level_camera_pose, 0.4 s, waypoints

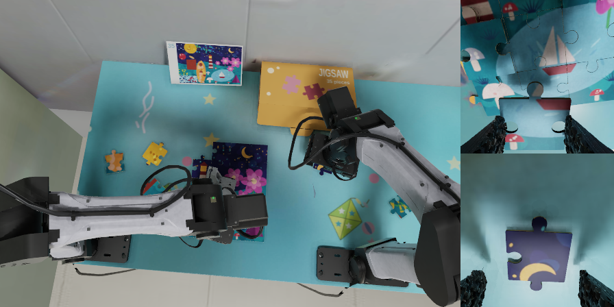R 221 828 206, -1 100 2, 95 2 -30, 67. L -41 796 61, -2 100 -1, 97 1 -25, 42. Camera 854, 0 96 27, 100 0 0
R555707301499600502595502470067 L490699265498600499597501475042

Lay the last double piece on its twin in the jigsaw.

R556706303499600505594503467068 L493704265501600500600499494032
